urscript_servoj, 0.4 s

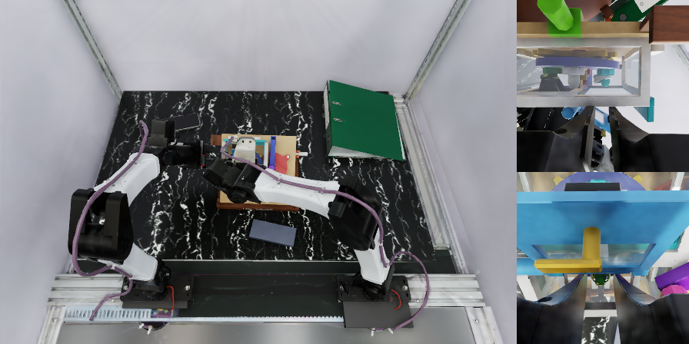R joints 62 115 92 -41 44 54, 298 60 128, 77 -4 -64, -4 -100 1, 28. L joints -7 89 56 -20 43 -95, 345 125 181, 37 -73 -58, 82 -3 57, 16. Camera -178 10 968, 51 1 -86, 0 -100 -1
servoj([1.0899, 2.0154, 1.6109, -0.7081, 0.7649, 0.9391]) # right
rq_move(172) # right
servoj([-0.1161, 1.5514, 0.9832, -0.3462, 0.7461, -1.6542]) # left
rq_move(209) # left

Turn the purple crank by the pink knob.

servoj([1.1271, 1.9796, 1.6745, -0.8486, 0.7688, 0.9820]) # right
rq_move(176) # right
rq_move(208) # left
